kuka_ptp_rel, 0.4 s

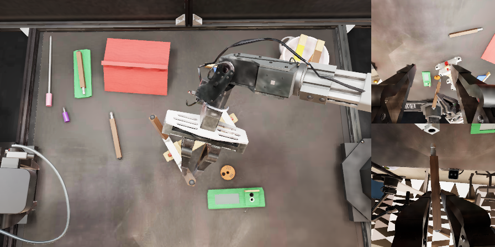R joints -22 20 1 50 75 60, 23 -3 167, -69 30 -66, -24 -95 -18, 11. L joints -5 -36 29 4 82 -4, -2 251 261, 0 -30 -95, 100 0 0, 49. Camera 4 -1 705, 20 1 -98, -1 -100 -1

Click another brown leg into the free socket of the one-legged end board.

R: PTP_REL {A1 -0.22, A2 0.82, A3 0.11, A4 0.12, A5 -0.43, A6 -0.88}
R: GRIP(0.0)
L: GRIP(50.1)
